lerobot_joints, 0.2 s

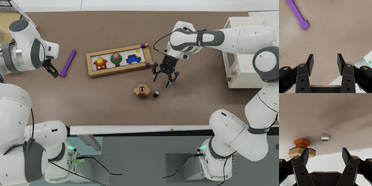R joints 133 -34 -108 -127 5 112 57, 333 -133 62, -62 34 -70, -48 -88 1, 72. L joints 7 -44 -13 -151 -11 109 54, 330 410 208, 1 0 -100, -73 -68 0, 49. Camera -241 -13 1200, 42 0 -91, -1 -100 0
{"right_j1.pos": 132.8, "right_j2.pos": -34.4, "right_j3.pos": -107.7, "right_j4.pos": -126.5, "right_j5.pos": 4.9, "right_j6.pos": 111.7, "right_j7.pos": 57.2, "right_grip.pos": 82, "left_j1.pos": 7.5, "left_j2.pos": -43.9, "left_j3.pos": -13.2, "left_j4.pos": -151.4, "left_j5.pos": -10.9, "left_j6.pos": 109.4, "left_j7.pos": 53.9, "left_grip.pos": 56}

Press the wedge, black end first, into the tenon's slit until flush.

{"right_j1.pos": 132.4, "right_j2.pos": -34.7, "right_j3.pos": -107.8, "right_j4.pos": -128.6, "right_j5.pos": 5.6, "right_j6.pos": 114.8, "right_j7.pos": 57.1, "right_grip.pos": 47, "left_j1.pos": 7.5, "left_j2.pos": -43.9, "left_j3.pos": -13.2, "left_j4.pos": -151.4, "left_j5.pos": -10.9, "left_j6.pos": 109.4, "left_j7.pos": 53.9, "left_grip.pos": 56}
